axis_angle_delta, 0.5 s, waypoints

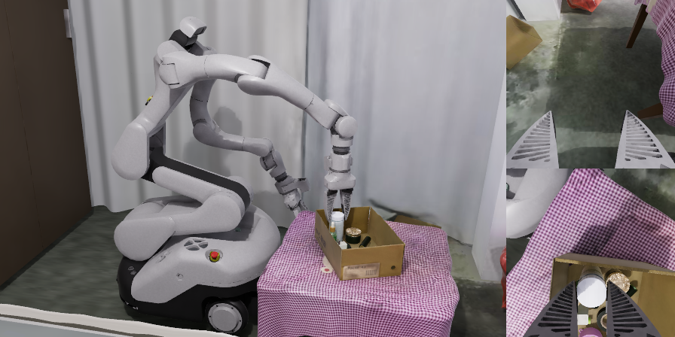R 580 -179 99, 0 1 -100, 87 49 0, 52. L 433 230 -143, 50 1 -86, -2 -100 -2, 119. Base. Camera 679 -1846 878, -22 91 -34, 97 23 0

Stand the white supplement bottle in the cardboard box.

right position: -0.2 0.1 -0.4; rotation: -0.14 -0.36 0.92 0.3; gripper: 6.6
left position: 0.0 0.0 0.0
